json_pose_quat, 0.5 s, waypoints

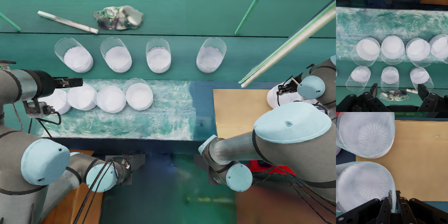R 427 -624 141, -1 0 -100, 0 100 0, 10. L 368 368 429, 48 0 -88, 0 100 0, 88. Camera 140 8 910, 23 0 -97, 0 -100 0
{"right": {"position": [0.427, -0.624, 0.141], "rotation": [0.003, 0.001, -1.000, -0.002], "gripper": 0.010}, "left": {"position": [0.368, 0.368, 0.429], "rotation": [0.246, -0.001, 0.969, 0.002], "gripper": 0.088}}

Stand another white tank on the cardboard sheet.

{"right": {"position": [0.423, -0.624, 0.136], "rotation": [0.003, 0.001, -1.000, -0.001], "gripper": 0.000}}
